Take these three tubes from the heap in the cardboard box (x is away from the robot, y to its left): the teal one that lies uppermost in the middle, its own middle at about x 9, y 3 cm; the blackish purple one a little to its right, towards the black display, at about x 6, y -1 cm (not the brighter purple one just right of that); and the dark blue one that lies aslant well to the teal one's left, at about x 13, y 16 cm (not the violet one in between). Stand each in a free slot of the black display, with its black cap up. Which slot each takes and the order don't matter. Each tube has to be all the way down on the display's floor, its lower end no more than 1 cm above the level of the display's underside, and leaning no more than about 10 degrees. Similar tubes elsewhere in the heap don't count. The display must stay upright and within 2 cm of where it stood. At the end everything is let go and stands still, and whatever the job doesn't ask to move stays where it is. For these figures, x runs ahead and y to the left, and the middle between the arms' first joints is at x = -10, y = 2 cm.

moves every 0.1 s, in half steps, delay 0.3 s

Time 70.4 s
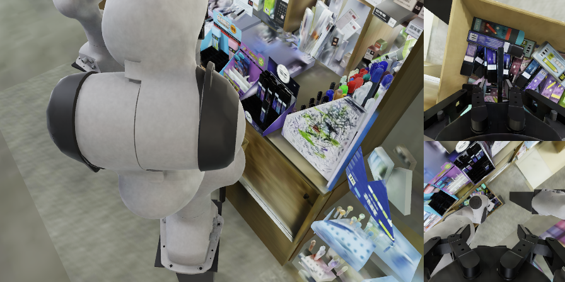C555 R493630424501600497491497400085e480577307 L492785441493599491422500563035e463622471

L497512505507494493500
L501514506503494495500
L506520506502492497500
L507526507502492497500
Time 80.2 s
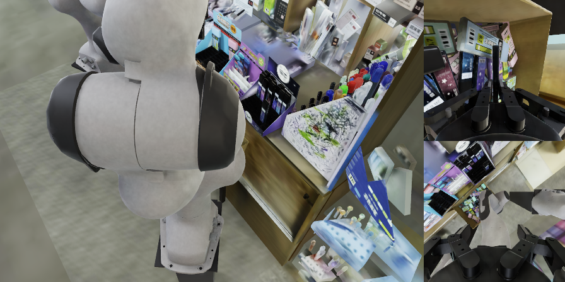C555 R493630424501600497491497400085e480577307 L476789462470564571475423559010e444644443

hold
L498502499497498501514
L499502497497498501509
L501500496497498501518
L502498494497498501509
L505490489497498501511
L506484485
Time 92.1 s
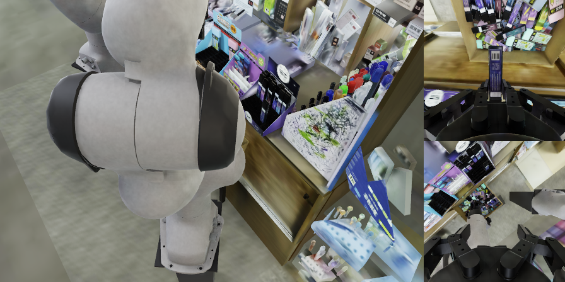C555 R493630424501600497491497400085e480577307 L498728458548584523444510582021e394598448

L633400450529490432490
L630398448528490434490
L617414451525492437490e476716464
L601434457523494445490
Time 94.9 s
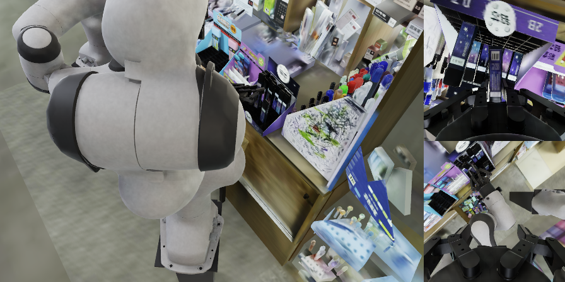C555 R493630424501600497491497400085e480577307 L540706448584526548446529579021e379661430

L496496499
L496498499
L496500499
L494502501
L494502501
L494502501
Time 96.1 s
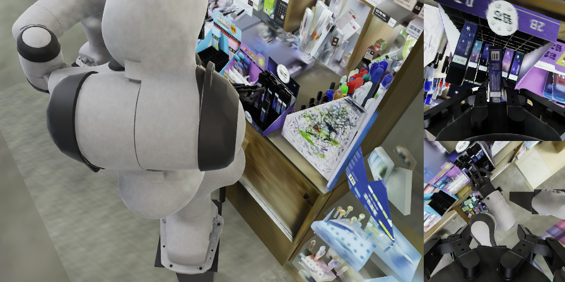C555 R493630424501600497491497400085e480577307 L540705447584526548446530579021e379660430

L498500506
L498502503
hold
hold
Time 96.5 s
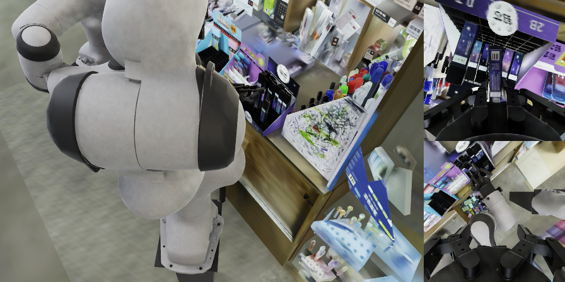C555 R493630424501600497491497400085e480577307 L540705447584527548445530578021e379659430

hold
hold
hold
hold
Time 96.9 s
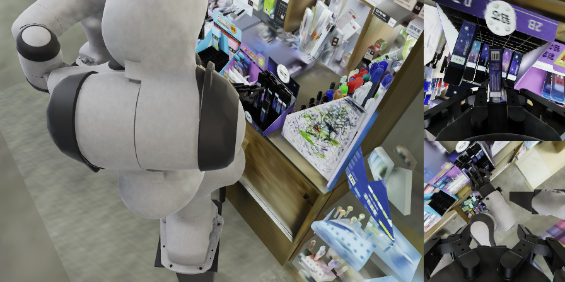C555 R493630424501600497491497400085e480577307 L540706448583527548445529578021e379659430

L498506499503500499490
L497512498
L497516498503498499490
L499518497e506500499
L502516497e508498498
L505516496
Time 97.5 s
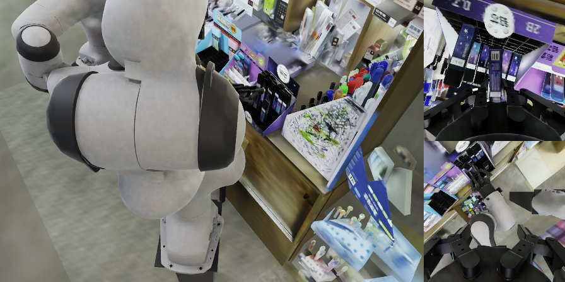C555 R493630424501600497491497400085e480577307 L539707448583527548445528579021e379660430

L505516496
L508514496
L508510496
L509506494
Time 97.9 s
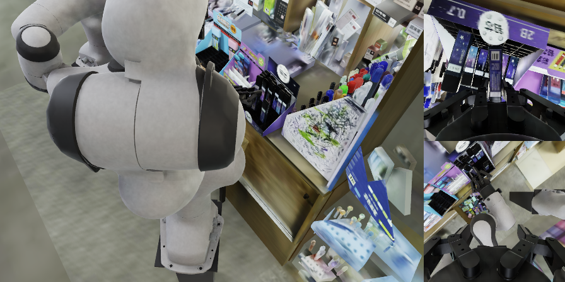C555 R493630424501600497491497400085e480577307 L538709448583526549445527579021e379660430

L509506494
L511506495
L511506495
L509504497
L509504497
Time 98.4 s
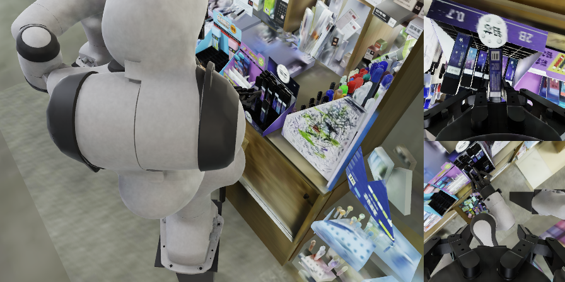C555 R493630424501600497491497400085e480577307 L538710448583527549445527579021e379660430

L509504497
L508504496
L505504496
hold
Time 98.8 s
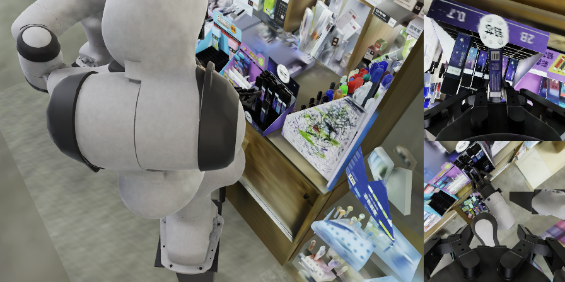C555 R493630424501600497491497400085e480577307 L538710448583526549445528578021e379660430

hold
hold
hold
L498498503506502502490
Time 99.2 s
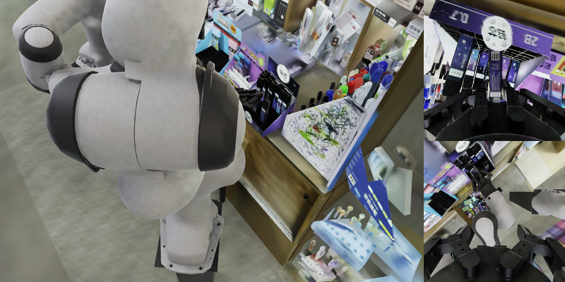C555 R493630424501600497491497400085e480577307 L539710447583526549444528578021e380660430

L497498505509502504490
L497498505513504506490
L497498508516506508490
L496498509513504509490e502478497
L496498509510504507490e502478497
L496498509506502506490
L495500511
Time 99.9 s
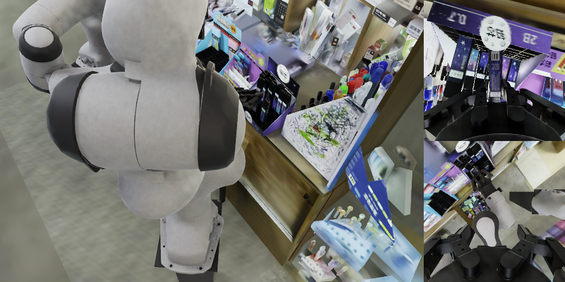C555 R493630424501600497491497400085e480577307 L539710447583525549445525580021e380660430

L497500512
L497502512
L497504512
L498504511
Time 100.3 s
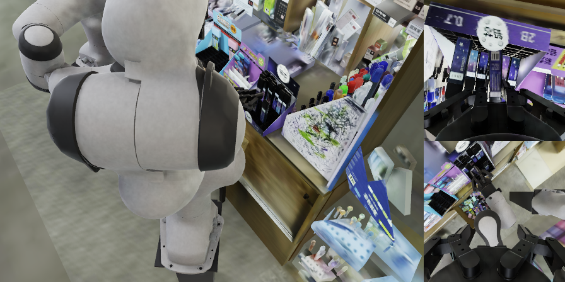C555 R493630424501600497491497400085e480577307 L539710447584524549446520582021e381659430

L497504508
L497504508e503488499
L497504508e503490499
L497504508
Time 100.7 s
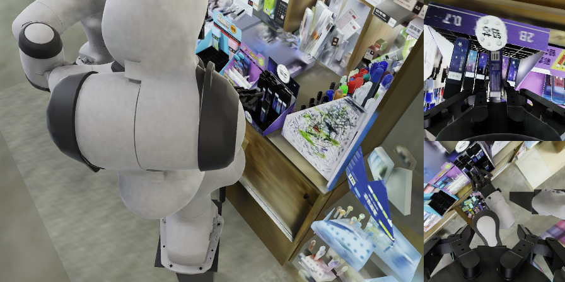C555 R493630424501600497491497400085e480577307 L539710447583526549446521582021e381657430

L497504508
L497502508
L497502508
L497502508
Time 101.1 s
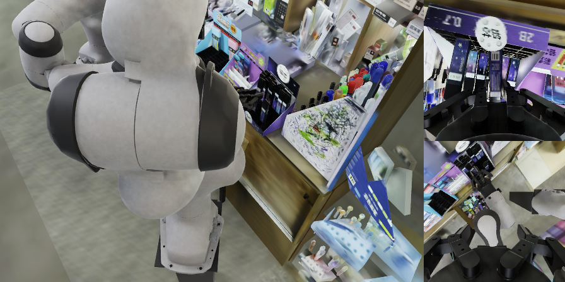C555 R493630424501600497491497400085e480577307 L540710447584526549446520582021e382656430

L497502508
L497502508
L498502506
L497502505
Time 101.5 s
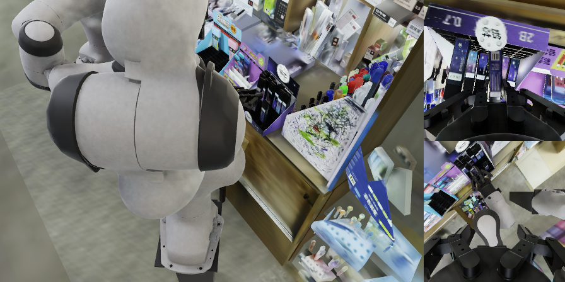C555 R493630424501600497491497400085e480577307 L539710447583526549446520582021e382656429

L498502503
L498502503
hold
hold
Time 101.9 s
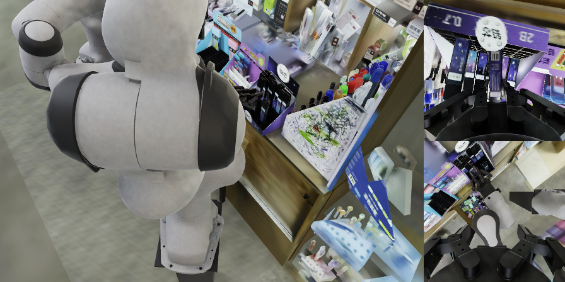C555 R493630424501600497491497400085e480577307 L539710448583526549446520582021e382656429

hold
L497506498504502498490
L494510494508504496490
L494510491514504493490
L493512488519504489490
L491512484523504487490e479556510
L492514483526504484490e478562512
L493514481527502482490
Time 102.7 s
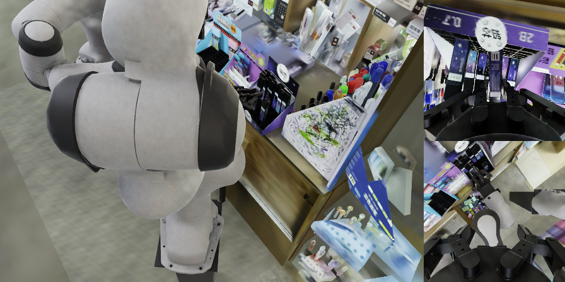C555 R493630424501600497491497400085e480577307 L539710448584525549446518582021e381656430

L495514479526502484490
L496516481527504485490
L496518481528504483490e491556510
L496518481527504482490e496550509
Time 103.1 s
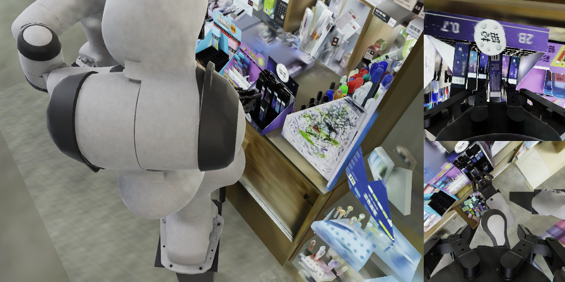C555 R493630424501600497491497400085e480577307 L538710446585516550448513584021e380659430

L499516480524504482490
L503516481519504486490
L507512483515504488490
L510510482513504487490e512520501
